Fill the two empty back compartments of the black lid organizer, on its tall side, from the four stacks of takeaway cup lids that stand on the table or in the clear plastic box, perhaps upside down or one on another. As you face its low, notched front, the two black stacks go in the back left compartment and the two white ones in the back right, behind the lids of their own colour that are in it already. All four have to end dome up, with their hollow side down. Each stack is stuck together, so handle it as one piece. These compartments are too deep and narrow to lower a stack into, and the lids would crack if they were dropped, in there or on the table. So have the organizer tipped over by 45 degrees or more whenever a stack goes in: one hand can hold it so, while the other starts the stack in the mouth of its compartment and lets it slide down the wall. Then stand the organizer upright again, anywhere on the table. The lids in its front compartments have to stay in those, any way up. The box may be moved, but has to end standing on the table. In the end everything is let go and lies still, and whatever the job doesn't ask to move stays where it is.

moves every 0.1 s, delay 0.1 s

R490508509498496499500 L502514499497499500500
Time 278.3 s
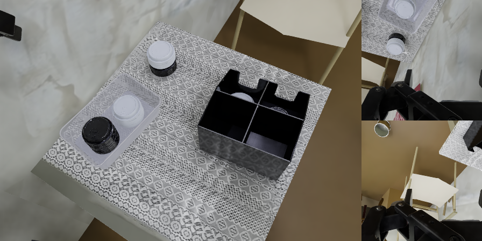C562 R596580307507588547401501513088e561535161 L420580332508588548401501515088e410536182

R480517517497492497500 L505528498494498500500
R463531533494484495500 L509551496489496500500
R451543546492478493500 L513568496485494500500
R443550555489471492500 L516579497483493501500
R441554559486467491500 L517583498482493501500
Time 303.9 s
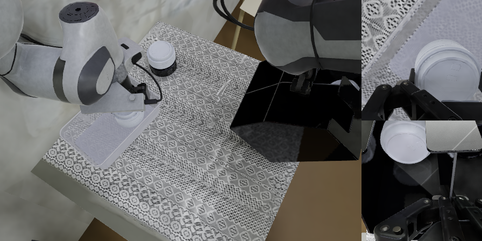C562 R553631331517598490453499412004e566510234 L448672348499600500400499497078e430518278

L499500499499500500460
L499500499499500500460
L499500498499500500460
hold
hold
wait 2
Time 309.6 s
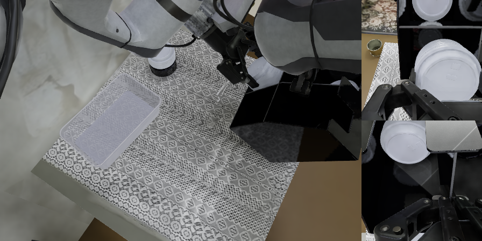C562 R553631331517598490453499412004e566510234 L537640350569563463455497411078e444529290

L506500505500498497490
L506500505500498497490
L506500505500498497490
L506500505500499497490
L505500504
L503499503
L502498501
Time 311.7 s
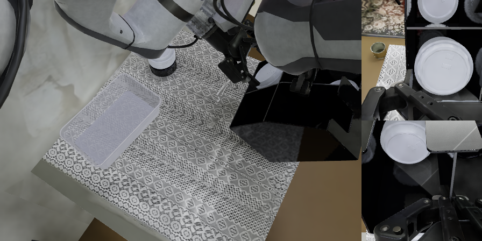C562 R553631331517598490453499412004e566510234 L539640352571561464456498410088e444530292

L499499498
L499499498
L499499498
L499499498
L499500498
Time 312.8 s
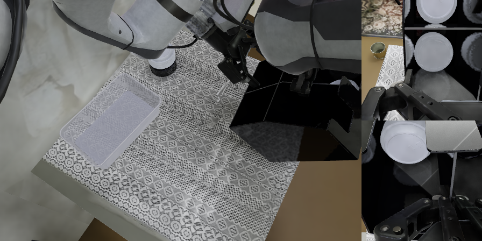C562 R553631331517598490453500412004e566510234 L538640351571560464456498410088e444529291

L449474526503501506500
L433487534507502516500
L424500538510502524500
L423512540513501530500
L425518541515501532500
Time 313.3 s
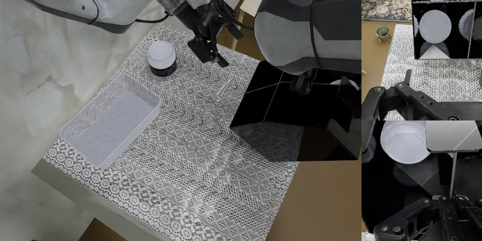C562 R553631331517598490453500412004e566510234 L518634363563571469456501410088e439525288

L427522545517501534500
L429523547518501534500
L429522549518500534500
L429521551518500534500
L433525550517500531500
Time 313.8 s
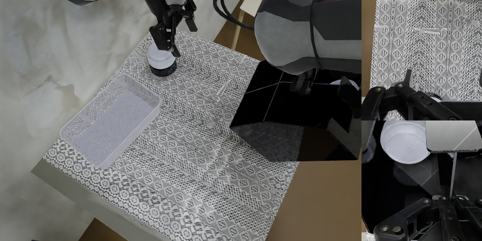C562 R553631331517598490453499412004e566510234 L490641377529594484453500412088e438524286

L437530548516500529500
L459537536511500521500
L478541525507500514500
L493532517505500508500
L498522514504499506500
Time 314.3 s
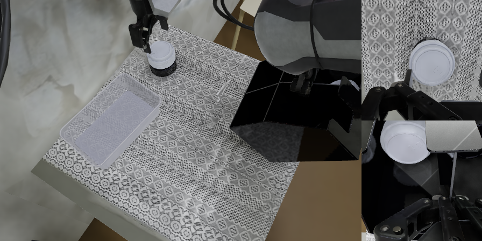C562 R553631331517598490453499412004e566510234 L471650387504600496452498412088e441526288

L499511513504499505500
L499505513504499504500
L499502513504499504500
L499503512504500504500
L500503510503500503500
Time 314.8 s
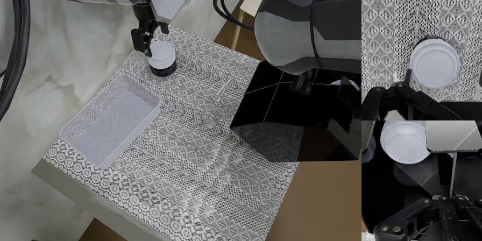C562 R553631331517598490453499412004e566510234 L471653388502600498453499412088e442528290

L501504508
L501504506
L500503505
L500501503
hold
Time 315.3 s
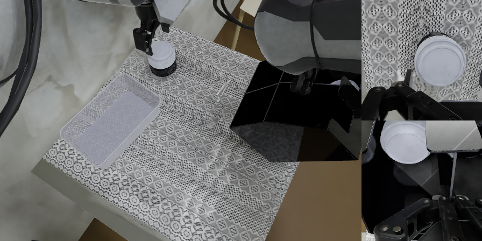C562 R553631331517598490453499412004e566510234 L471654390500600500453500412088e443529291

hold
L500498499
L500499498
L499499498
L499499498
L499499498
L499499498
L499499498
L500505497
L500510497
L500518497
L500526497
L501529499
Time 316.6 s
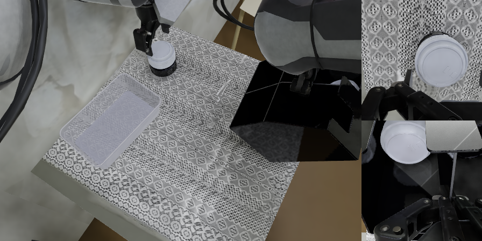C562 R553631331517598490453499412004e566510234 L471656390499600500453499412088e444530292

L502529500
L503524500
L504520500
L505513500
L505508500
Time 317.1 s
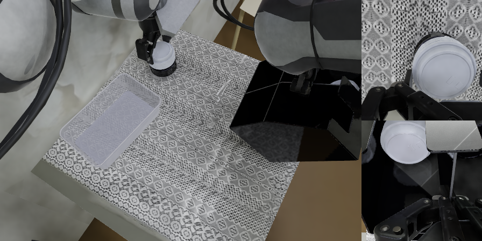C562 R553631331517598490453499412004e566510234 L470664390498600499452498412088e445533295

L505504501
L505503501
L504503500
L502503500
L501502499
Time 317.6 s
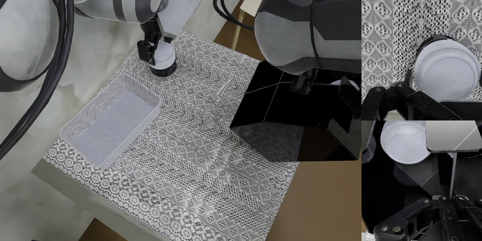C562 R553631331517598490453499412004e566510234 L471665390499600500453500412088e445534295

hold
hold
hold
hold
L500499500500500500460
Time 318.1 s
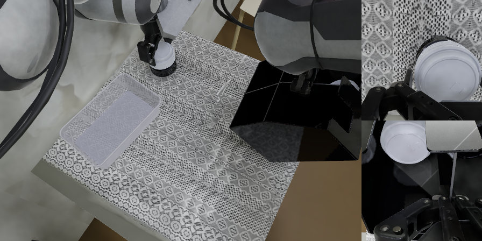C562 R553631331517598490453499412004e566510234 L471666390500600500453500412088e445534296

L500499500500500500460
L500499500500500500460
L499500499499500500460
L499500499499500500460
L499500499499500500460
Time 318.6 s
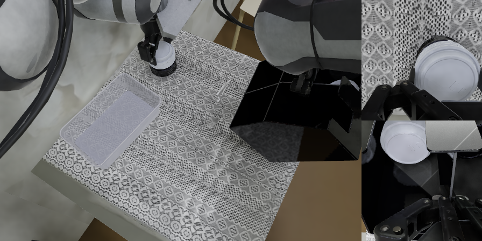C562 R553631331517598490453499412004e566510234 L471665390500600500453500412079e445534295

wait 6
L499489499
L499478499
L511461492497499496490
L523446486496499492490
L543442475492499484490
L557445465489499477490
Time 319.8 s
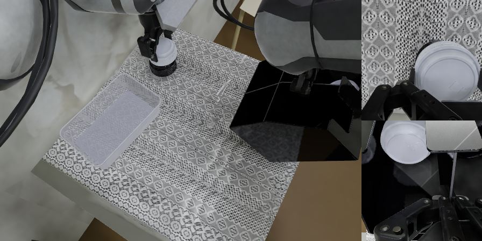C562 R553631331517598490453499412004e566510234 L474658388505600496453499411079e443531293

L565451459486499473490
L566457458485499471490
L566460457485499471490
L565461458484499470490
L565461458484499471490
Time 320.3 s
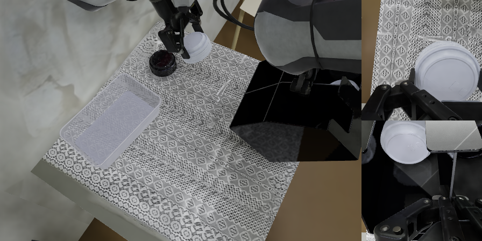C562 R553631331517598490453499412004e566510234 L500641374540589479455499411079e439526288

L565461458485498472490
L563468459486498475490
L562476459488499478490
L548494467492499486490
L536509475495500493490
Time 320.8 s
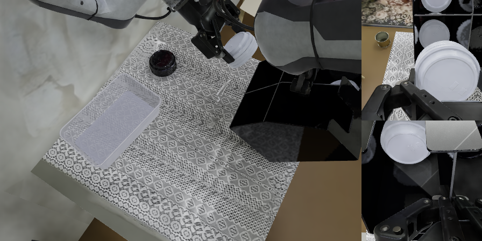C562 R553631331517598490453499412004e566510234 L526629359568565466456499410079e438525288

L519513487
L508513496
L503509502
L501506504501498502490
L501505504502498502490
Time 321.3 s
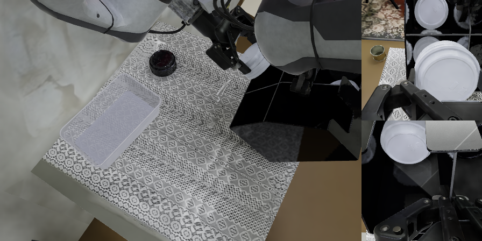C562 R553631331517598490453499412004e566510234 L532631353571559462455497411079e439526289

L501504504502498502490
L501504503
L502504501
L501503500
L500502500
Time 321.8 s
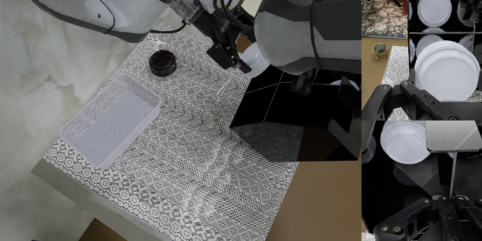C562 R553631331517598490453499412004e566510234 L533631354571560464456499410079e439527289

hold
hold
hold
hold
hold
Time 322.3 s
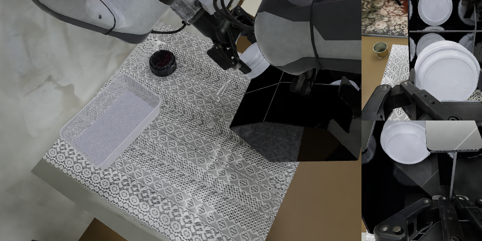C562 R553631331517598490453499412004e566510234 L532632355571561464456499410079e440527289

hold
L504502497
L507505496
L511510494
L515514493
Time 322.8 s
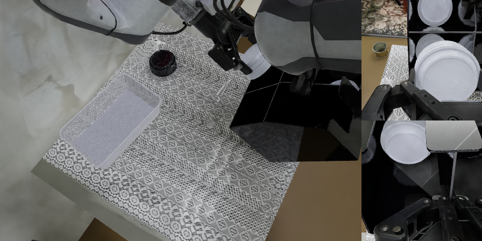C562 R553631331517598490453499412004e566510234 L533632354571561464456498410079e440527289

L516517492
L516517493
L512516495
L507514498
L503510501
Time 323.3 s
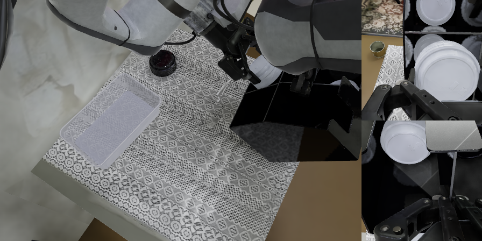C562 R553631331517598490453499412004e566510234 L538638351570562464457497410079e443528290

L501507503
L501504503
L501502503
L501501503
L501501503
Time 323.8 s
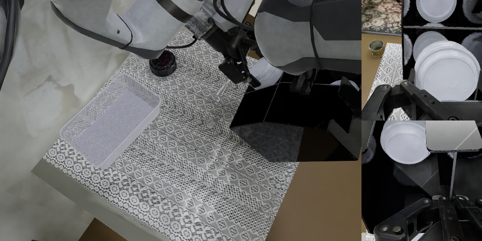C562 R553631331517598490453499412004e566510234 L538640351570562464457496410079e443529291

L501501503
L501501503
L501501503
L500500503
L500500503
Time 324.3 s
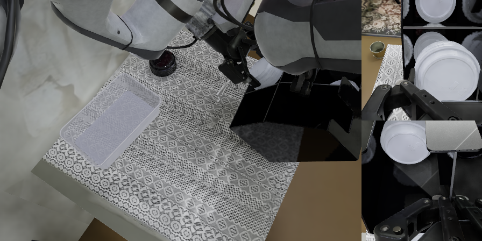C562 R553631331517598490453499412004e566510234 L538640351571561464456498410079e443529291

L500500502
hold
hold
hold
hold
L499500500500500501514
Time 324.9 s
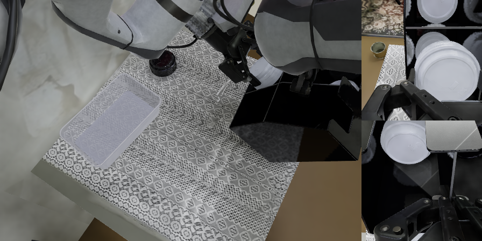C562 R553631331517598490453499412004e566510234 L538640351571561464456498410079e443530292

L499500500500500501509
L499500500500500501509
hold
hold
L500499498
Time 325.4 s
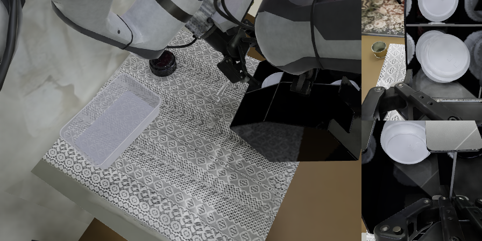C562 R553631331517598490453499412004e566510234 L538640352571561465457498410088e443530292

L500499498
L500499498
L500499498
L500499498
L500499498
L500499498
hold
L492492503
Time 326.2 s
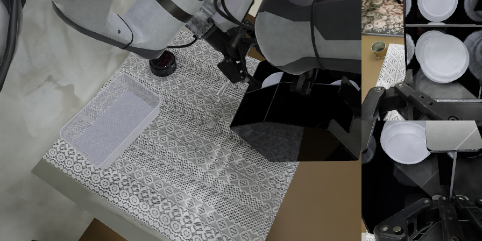C562 R553631331517598490453499412004e566510234 L538640352571561465456498410088e443530292

L483484508
L464478518501500503500
L448473525502501505500
L433487532506501513500
L426502536510501519500
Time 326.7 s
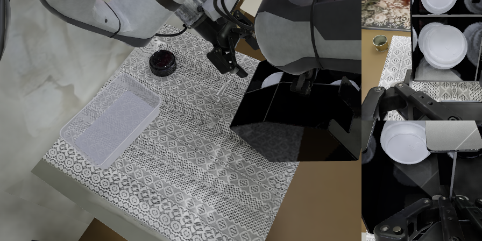C562 R553631331517598490453499412004e566510234 L529637358567566466456499410088e441528291

L425516537513501525500
L427524537514501527500
L430528539516501529500
L431529540517501530500
L431529541517502529500
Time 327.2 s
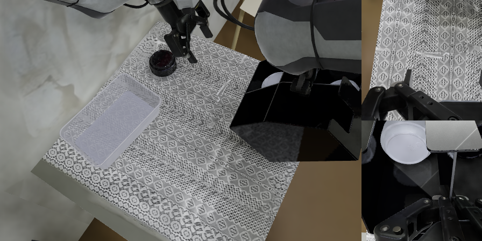C562 R553631331517598490453499412004e566510234 L500643373540589478455499411088e439526289

L431531541516502529500
L434538539514501527500
L437544537513501525500
L458546525509501516500
L477545514505500509500
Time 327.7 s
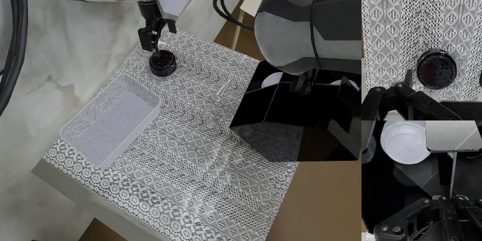C562 R553631331517598490453499412004e566510234 L475654388505600496453499412088e442529291

L491533505502500504500
L496521501
L497510501
L497504502
L497502502
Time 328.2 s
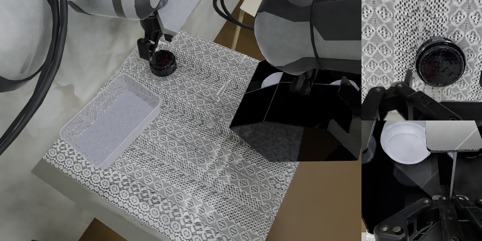C562 R553631331517598490453499412004e566510234 L472663390500600499452499412088e445533295

L497503501
L497503500
L498503500
L499503499
L500503499
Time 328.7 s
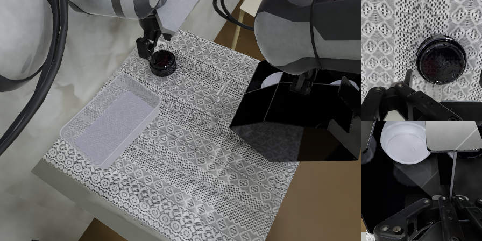C562 R553631331517598490453499412004e566510234 L471663390499600499453499412088e445533295

L500502499
hold
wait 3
L500504499
L500510499
L500518499
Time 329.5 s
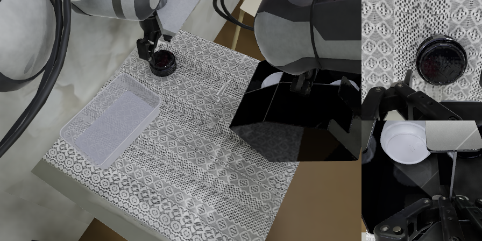C562 R553631331517598490453499412004e566510234 L471664390499600500453499412088e445534295

L501525498
L501528498
L502527498
L503522499
L504517499
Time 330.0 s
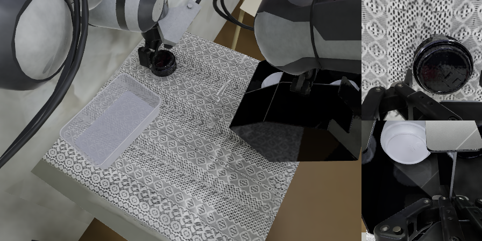C562 R553631331517598490453499412004e566510234 L470672390498600500453499412088e447537298

L505509500
L506505500
L506501501499499497500
L506500501499499497500
L506500501499499497500
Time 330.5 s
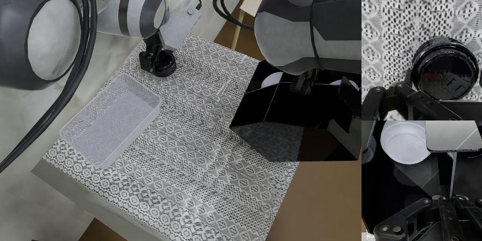C562 R553631331517598490453499412004e566510234 L470675390497600500452499412088e447539299

L506500501499499497500
L505500501499499497500
L503500501
hold
hold
hold
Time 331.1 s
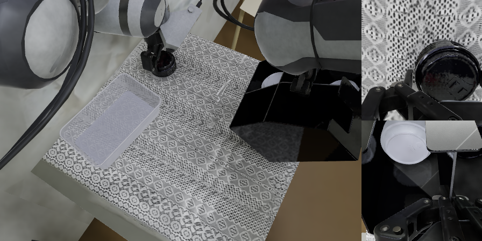C562 R553631331517598490453499412004e566510234 L471675390500600500454500411088e447539299

hold
hold
hold
hold
hold
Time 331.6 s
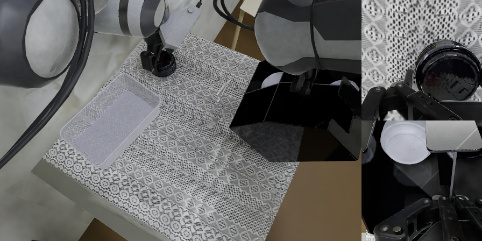C562 R553631331517598490453499412004e566510234 L471675390500600500453500412088e447539300

hold
L500500499500500500460
L500500499500500500460
L500500499500500500460
L499501498500500500460
L499501498500500500460
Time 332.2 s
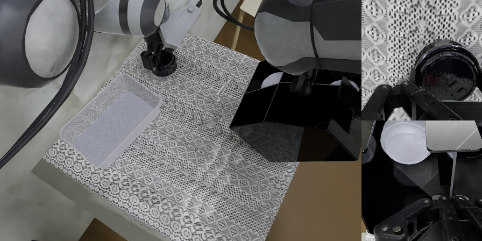C562 R553631331517598490453499412004e566510234 L471675390500600500453500412079e447539300

L499501498500500500460
L499501498
L499501498
L499501498
L499501498
L499501498
L499501498
L499490498
L499479498
L506462489498500497490
L513445480496500494490
L527437464493499487490
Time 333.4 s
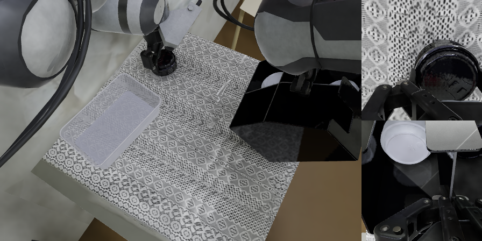C562 R553631331517598490453499412004e566510234 L472672390501600499453499412079e446537298

L537435449491499481490
L542440439489499477490
L541444434488499475490
L540447434487499475490
L539448435487499475490
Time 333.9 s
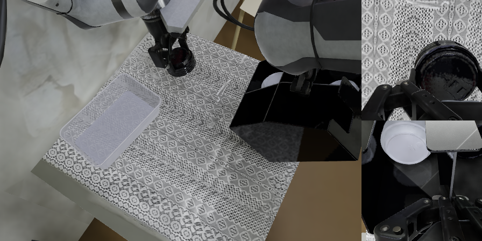C562 R553631331517598490453499412004e566510234 L488654373527595486455499411079e440526288

L539448436487500475490
L540448437487500475490
L540448438488499476490
L540449439488499476490
L540457441489499479490
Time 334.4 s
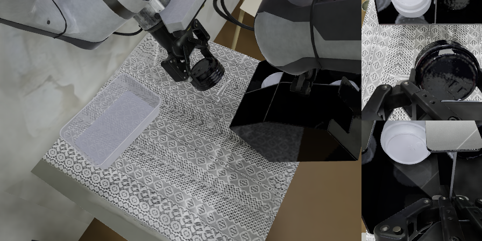C562 R553631331517598490453499412004e566510234 L506638350556577470456498410078e435519279

L541465443491499481490
L534483457494500488490
L527497469497500493490
L515501484
L507500494
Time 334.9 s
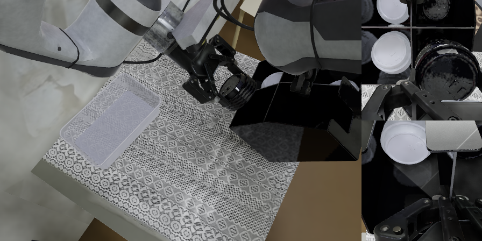C562 R553631331517598490453499412004e566510234 L520631332570560463456497410078e434516273

L503499502
L501498504
L501498505
L501498505
L501498505
L501498504
L502497503
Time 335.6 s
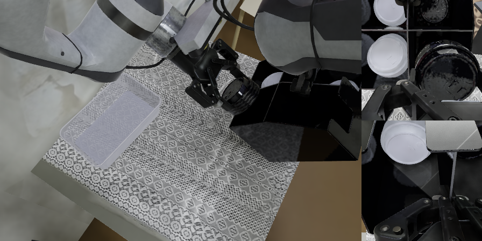C562 R553631331517598490453499412004e566510234 L521632331571560463456497410078e434516273

L502497502
L501497501
hold
hold
hold
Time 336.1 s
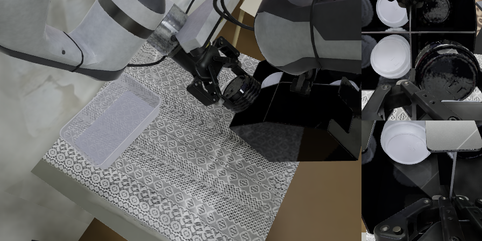C562 R553631331517598490453499412004e566510234 L522631332571560464456498410078e434516273

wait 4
L499501498
L499501498
L499501498
hold
hold
L502504497501500501490
L505507495
L510512493502499502490
L514516491
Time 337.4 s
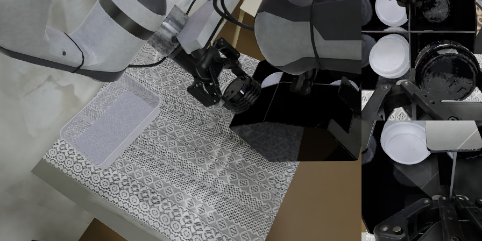C562 R553631331517598490453499412004e566510234 L522632331570561464456498410078e435516273

L516517491
L518518492
L514518497
L510518500
L506516503
